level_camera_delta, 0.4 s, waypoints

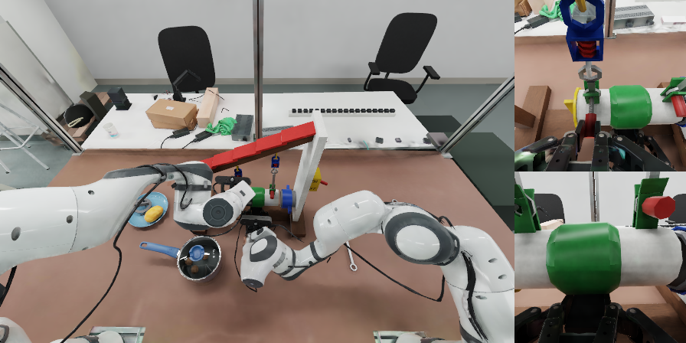R -7 837 454, 3 30 95, 100 3 -4, 41. L -82 714 426, 4 81 59, 100 0 -6, 15. Camera 930, 0 78 63, 100 0 0

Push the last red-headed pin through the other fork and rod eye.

R500501499500500500460 L501503501498498499485
